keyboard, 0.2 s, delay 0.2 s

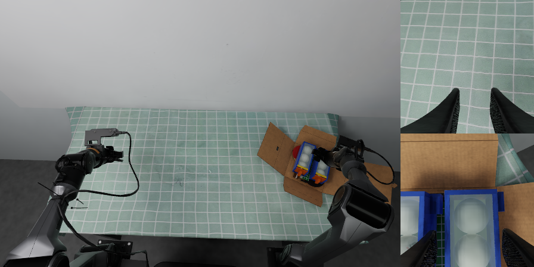R 508 839 363, 19 90 39, 89 1 -45, 59. L -331 727 342, -10 81 58, 99 6 8, 29. Camera 911, 0 87 50, 100 0 0

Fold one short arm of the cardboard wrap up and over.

R> a2 r4 w29 k1 e3 l3 x1
